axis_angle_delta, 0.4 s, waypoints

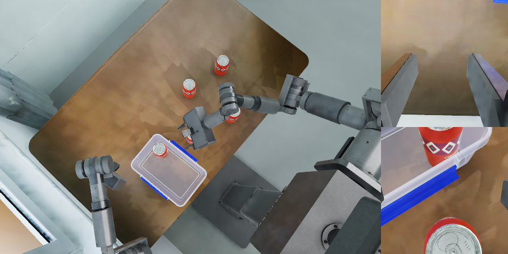R 477 -16 175, 31 50 -81, 85 -53 0, 80. L 598 288 165, -9 0 -100, -99 -9 9, 33. Camera 337 107 1316, 13 -15 -98, -78 -63 0

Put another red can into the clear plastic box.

right position: -3.8 -7.7 -0.8; rotation: -0.86 0.44 -0.26 4.1
left position: 0.1 0.5 -1.3; rotation: -0.03 0.05 -1.00 4.0; gripper: 3.2
